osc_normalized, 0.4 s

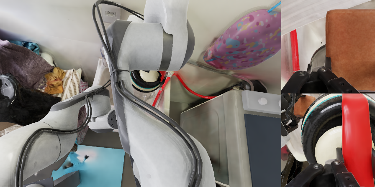R 409 -332 434, 4 -7 -100, 83 -56 7, 34. L 337 -265 108, 32 -27 -91, 68 73 2, 64. Camera 146 -153 983, 26 -20 -94, -25 -96 14

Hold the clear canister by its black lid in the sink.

[-0.009, 0.003, 0.001, 0.006, 0.004, 0.003, 1.00, -0.009, 0.013, -0.165, -0.001, 0.007, 0.001, 0.45]
